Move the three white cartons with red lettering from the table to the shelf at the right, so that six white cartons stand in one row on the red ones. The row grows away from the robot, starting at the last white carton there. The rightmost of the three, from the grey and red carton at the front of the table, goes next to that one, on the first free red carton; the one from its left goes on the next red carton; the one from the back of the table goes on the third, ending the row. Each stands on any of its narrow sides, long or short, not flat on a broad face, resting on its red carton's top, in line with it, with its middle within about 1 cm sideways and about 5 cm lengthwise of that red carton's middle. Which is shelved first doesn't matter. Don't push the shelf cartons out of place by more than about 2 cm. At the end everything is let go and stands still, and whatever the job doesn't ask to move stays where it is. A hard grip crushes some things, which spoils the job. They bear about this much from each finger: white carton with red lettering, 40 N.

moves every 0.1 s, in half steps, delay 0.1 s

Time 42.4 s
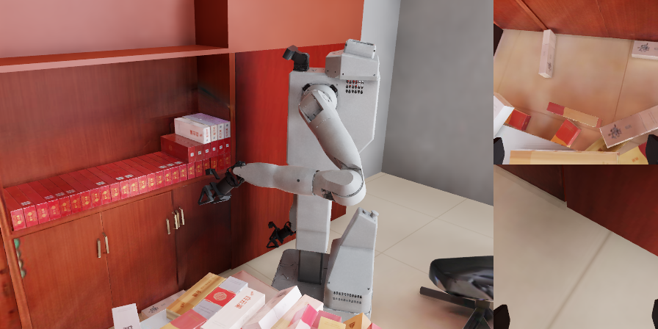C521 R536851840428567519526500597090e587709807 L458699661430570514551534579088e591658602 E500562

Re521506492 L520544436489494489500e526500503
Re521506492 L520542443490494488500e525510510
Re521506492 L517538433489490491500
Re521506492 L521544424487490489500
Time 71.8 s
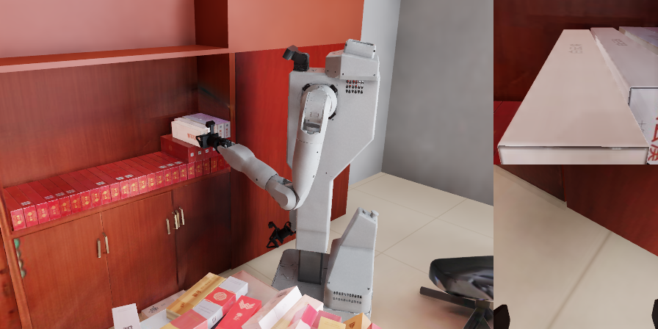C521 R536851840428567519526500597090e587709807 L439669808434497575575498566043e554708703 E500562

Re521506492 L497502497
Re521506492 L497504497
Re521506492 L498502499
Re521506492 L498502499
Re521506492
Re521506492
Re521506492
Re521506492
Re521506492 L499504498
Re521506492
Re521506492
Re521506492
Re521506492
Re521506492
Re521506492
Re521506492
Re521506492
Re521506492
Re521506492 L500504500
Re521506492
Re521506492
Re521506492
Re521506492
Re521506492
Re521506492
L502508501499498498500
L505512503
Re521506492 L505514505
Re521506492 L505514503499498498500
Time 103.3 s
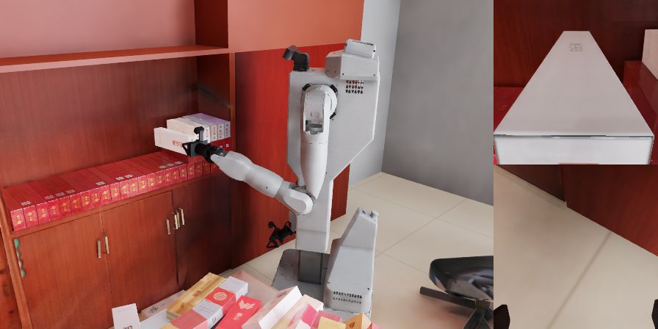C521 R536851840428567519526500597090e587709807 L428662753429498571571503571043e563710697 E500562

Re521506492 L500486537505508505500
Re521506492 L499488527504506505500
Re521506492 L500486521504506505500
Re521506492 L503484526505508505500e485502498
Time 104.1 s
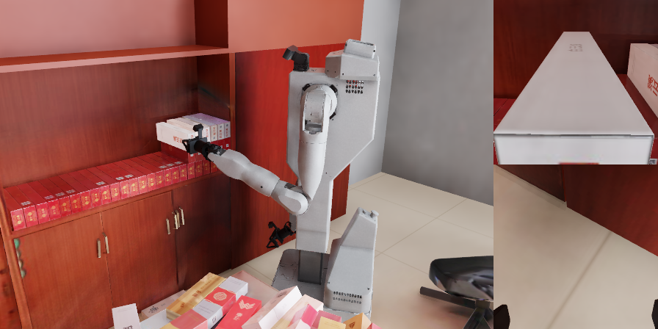C521 R536851840428567519526500597090e587709807 L427660762433494574574498567043e559710696 E500562

Re521506492 L505488519503506503500
Re521506492 L506486515503506503500e488502493
Re521506492 L506488515503506503500e490502492
Re521506492 L508488512502506506500
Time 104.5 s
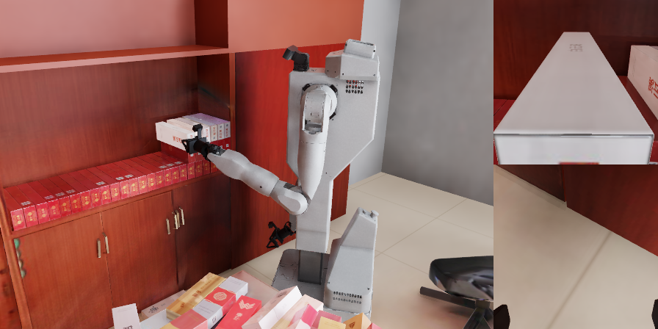C521 R536851840428567519526500597090e587709807 L427660763433493573574497567043e558709696 E500562

Re523506492 L508490512502506506500
Re521506492 L508490514501506504500
Re521506492 L503494510
Re523506492 L502498506
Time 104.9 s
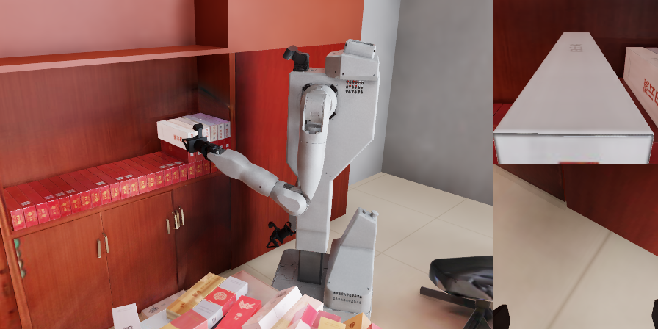C521 R536851840428567519526500597090e587709807 L427659764434492575575499566043e558709694 E500562

Re521506492 L503500503
Re523506492
Re521506492
Re521506492
Re521506492
Re521506492
Re521506492
Re521506492
Re523506492
Re521506492
Re521506492
Re521506492
L500502500
L499504502
Re521506492 L500506508
Re521506492 L500506515
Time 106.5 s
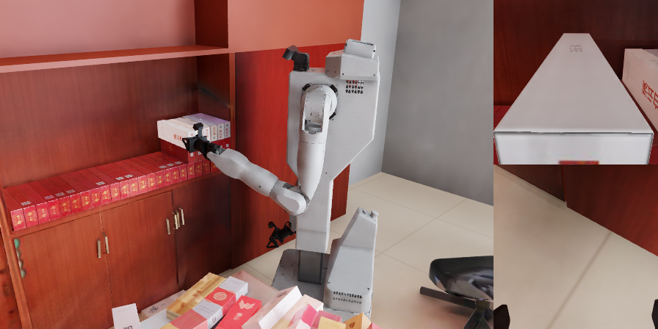C521 R536851840428567519526500597090e587709807 L427659764434492575575499566043e557709695 E500562

Re521506492 L499508527
Re521506492 L497512536
Re521506492 L496512547e492502508
Re521506492 L498510552e488500508
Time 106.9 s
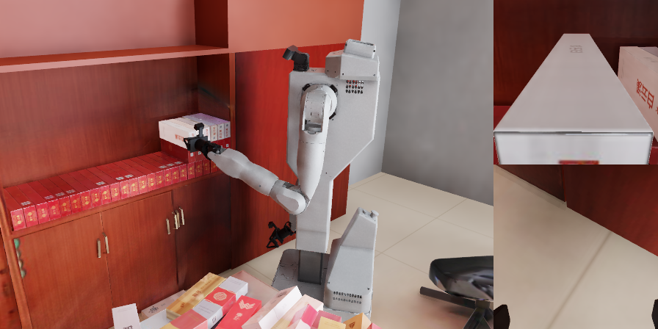C521 R536851840428567519526500597090e587709807 L428660769435492575576499565043e558709697 E500562

Re521506492 L499512558
Re521506492 L498514559498498501500
Re521506492 L496516559
Re521506492 L496512559e483500515
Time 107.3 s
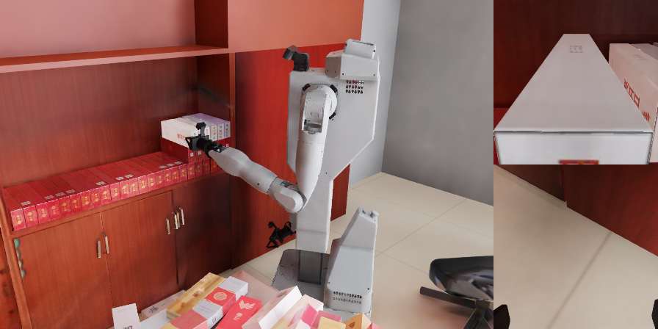C521 R536851840428567519526500597090e587709807 L429663781434493575575500566043e556709700 E500562

Re521506492 L499510556e481500505
Re521506492 L499512550
Re521506492 L494514537
Re521506492 L489516528
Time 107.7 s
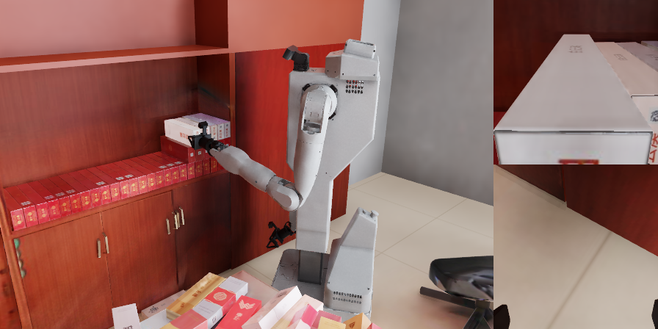C521 R536851840428567519526500597090e587709807 L430665793435492576576500565043e554708703 E500562

Re521506492 L496508522e483500492
Re521506492 L499504519e482502486
Re521506492 L498506517
Re521506492 L491510507
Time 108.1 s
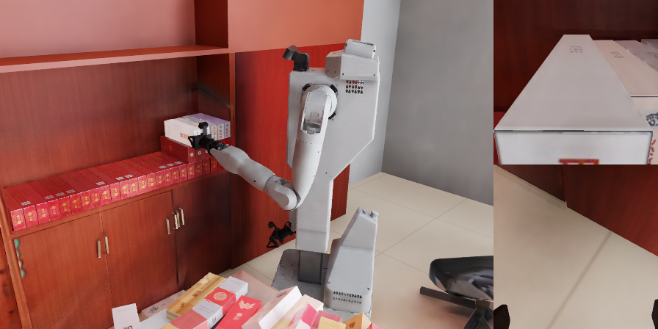C521 R536851840428567519526500597090e587709807 L430666798435492576576500565043e553708703 E500562

Re521506492 L491512505
Re521506492 L496510509e489502489
Re521506492 L496506507e486502485
Re521506492 L496508507
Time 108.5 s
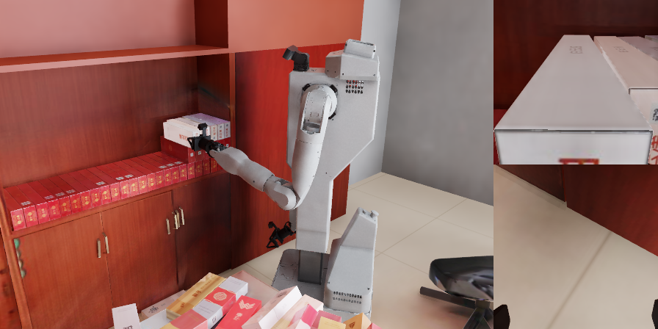C521 R536851840428567519526500597090e587709807 L429668799434492575575499566043e552708703 E500562

Re521506492 L496510507
Re523506492 L495512505
Re521506492 L495508505
Re521506492 L495506504
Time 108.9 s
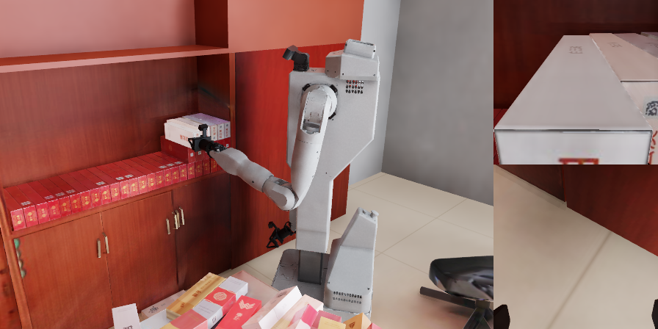C521 R536851840428567519526500597090e587709807 L429670800435492575576500566043e551708702 E500562

Re521506492 L495506504e489502489
Re521506492 L496504501e488502487
Re521506492 L496502499
Re521506492 L498504499
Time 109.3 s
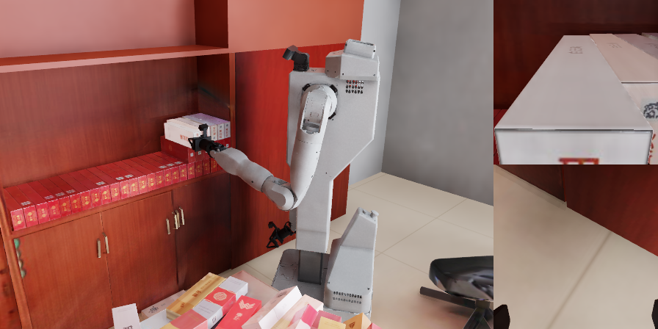C521 R536851840428567519526500597090e587709807 L429670801434492575575499566043e550708701 E500562

Re521506492 L495506497
Re521506492 L496506499
Re521506492 L498504499
Re521506492 L498504499
Re521506492 L500504500
Re521506492 L500504500
Re521506492 L500504500
Re521506492 L500504500
Re521506492 L500504500
Re521506492 L500504500
Re521506492 L500504500
Re521506492 L500504500
Re523506492 L500504500
Re521506492
Re521506492 L500504500
Re521506492 L500504500
Re521506492 L500504500
Re521506492
Re521506492
Re523506492
Re521506492
Re521506492 L500504500
L502508501
L503512503
Re521506492 L502512501
Re523506492 L502514501
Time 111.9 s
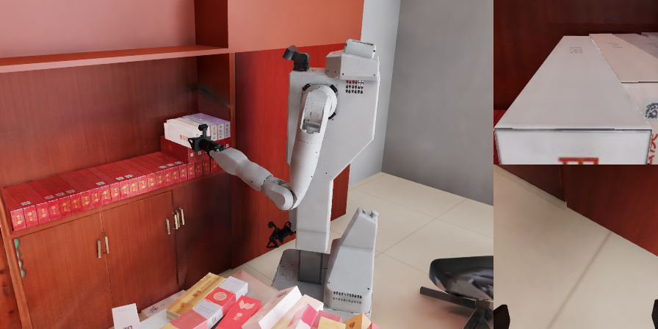C521 R536851840428567519526500597090e587709807 L429670801434492575575500566043e549708701 E500562

Re521506492 L504512501500500500514
Re521506492 L506512498500500500508
Re521506492 L510512491499498498517
Re521506492 L513514486498500499512
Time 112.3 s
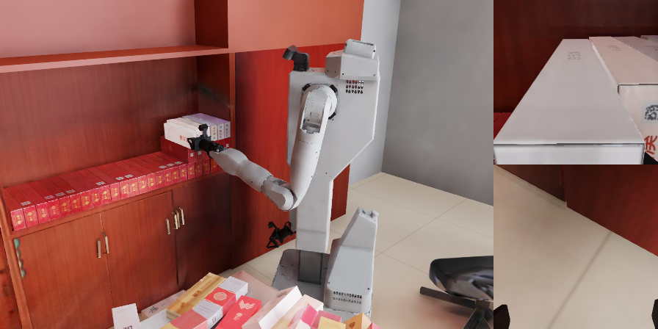C521 R536851840428567519526500597090e587709807 L429669801434490575575500566054e550708700 E500562

Re521506492 L519514480498500499508e515508471
Re521506492 L524522473
Re521506492 L524522468
Re521506492 L527520472
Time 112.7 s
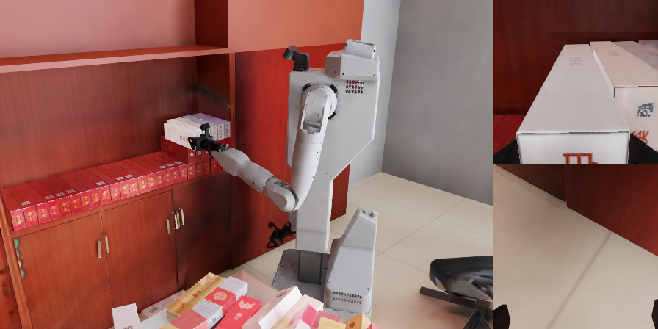C521 R536851840428567519526500597090e587709807 L432668797434489575575501566063e552708696 E500562

Re521506492 L528520474
Re523506492 L528518474
Re521506492 L522520475497500497494
Re521506492 L519520478497500497494
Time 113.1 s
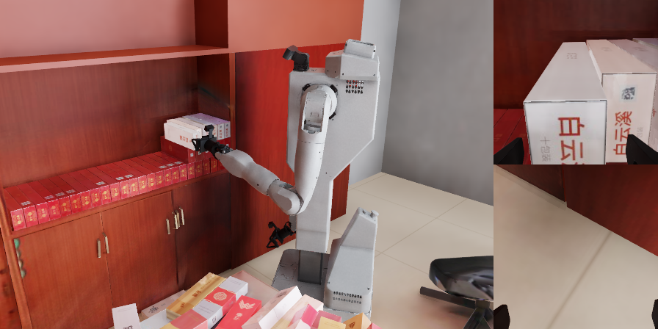C521 R536851840428567519526500597090e587709807 L437668794435489575575501566063e556709692 E500562

Re521506492 L513518486499500496487
Re521506492 L508516492499500496487
Re521506492 L499516504497500497487
Re521506492 L491516513498500499487
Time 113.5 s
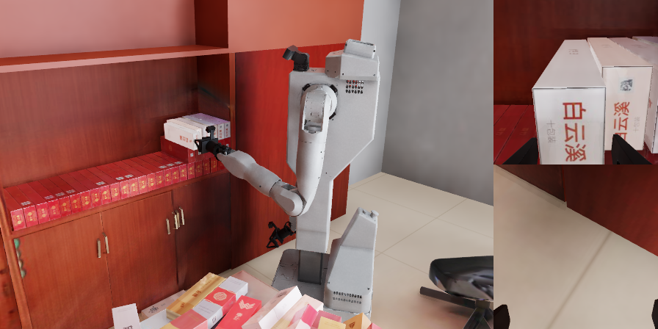C521 R536851840428567519526500597090e587709807 L439669791434489575575500566044e558709690 E500562

Re521506492 L481514522498500499487
Re521506492 L473514528498498499489
Re521506492 L472506535499500498494
Re521506492 L475508536
